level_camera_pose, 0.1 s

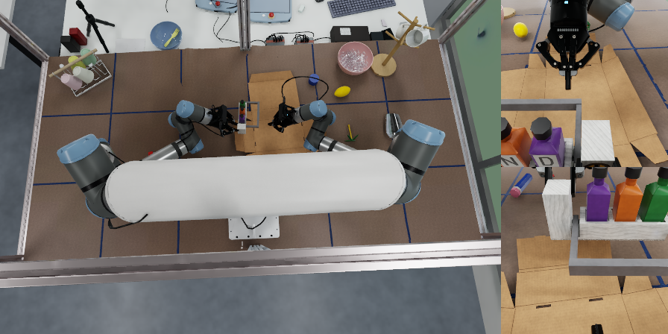R 97 1523 603, -70 71 3, 4 0 100, 0. L -84 1464 564, 73 69 -3, -3 0 -100, 30. Camera 1628, -1 97 23, 100 1 0
R524881401430571503504500600000 L479866391573569497497500400030

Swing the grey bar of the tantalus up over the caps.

R523881401429571503504500600000 L480866391573569497495500400000
